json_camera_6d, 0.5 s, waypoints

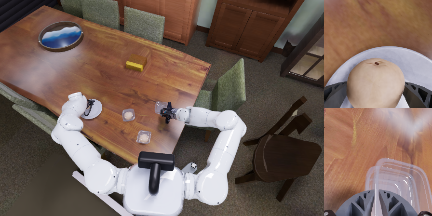R -8 29 1316, -59 -5 81, 14 -99 4, 3. L -573 -22 1362, -22 5 97, 91 -36 22, 55. Camera 1208, 1 -51 -86
{"right": {"position": [-0.008, 0.029, 1.316], "rotation": [-0.798, -0.130, -0.589, 0.136, -0.990, 0.035], "gripper": 0.003}, "left": {"position": [-0.573, -0.022, 1.362], "rotation": [-0.357, -0.933, -0.038, 0.907, -0.356, 0.223], "gripper": 0.055}}

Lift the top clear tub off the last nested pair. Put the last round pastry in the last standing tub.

{"right": {"position": [-0.009, 0.014, 1.291], "rotation": [-0.797, -0.133, -0.590, 0.135, -0.990, 0.040], "gripper": 0.000}, "left": {"position": [-0.573, -0.037, 1.336], "rotation": [-0.356, -0.934, -0.033, 0.908, -0.354, 0.222], "gripper": 0.054}}
